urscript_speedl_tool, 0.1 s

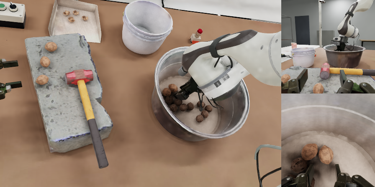R 375 818 547, -22 95 22, 61 -5 79, 47. L -182 653 420, 94 0 35, 35 0 -94, 66. Camera 847, 22 83 52, 97 -25 0

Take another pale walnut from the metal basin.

speedl(in_tool([0.026, -0.005, 0.009, 0.00, 0.00, 0.00]), a=5) # right
rq_move(121) # right
speedl(in_tool([0.000, 0.000, 0.000, 0.00, 0.00, 0.00]), a=5) # left
rq_move(64) # left
